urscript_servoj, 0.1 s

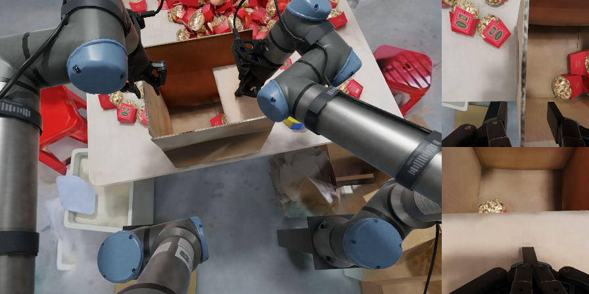R joints -52 -91 -112 -54 112 -61, 431 -12 230, -7 42 -90, 98 19 1, 0. L joints -81 -75 -106 -90 89 0, 393 232 320, 0 -2 -100, 15 -99 2, 43. Camera 39 54 879, 33 0 -94, -5 -100 -1
servoj([-0.9113, -1.5927, -1.9544, -0.9482, 1.9619, -1.0698]) # right
rq_move(255) # right
servoj([-1.4118, -1.3011, -1.8454, -1.5695, 1.5602, 0.0022]) # left
rq_move(130) # left

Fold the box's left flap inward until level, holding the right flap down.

servoj([-0.9094, -1.5955, -1.9571, -0.9480, 1.9604, -1.0686]) # right
servoj([-1.4383, -1.3098, -1.8317, -1.5742, 1.5551, -0.0248]) # left
rq_move(127) # left
